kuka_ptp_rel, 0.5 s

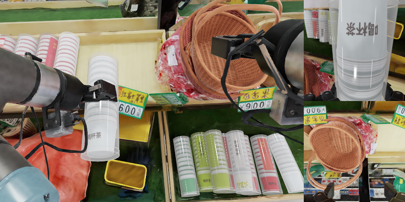R joints 92 -110 63 -101 -92 1, 395 -165 807, 85 0 -53, 0 100 0, 88. L joints 51 -108 76 -90 -93 -44, 404 133 622, 39 -38 -84, 0 91 -41, 76. Camera 94 21 1046, 59 -3 -81, -6 -100 0

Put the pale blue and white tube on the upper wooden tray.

R: GRIP(87.6)
L: PTP_REL {A1 4.94, A2 16.09, A3 -9.11, A4 0.09, A5 15.03, A6 10.26}
L: GRIP(35.6)
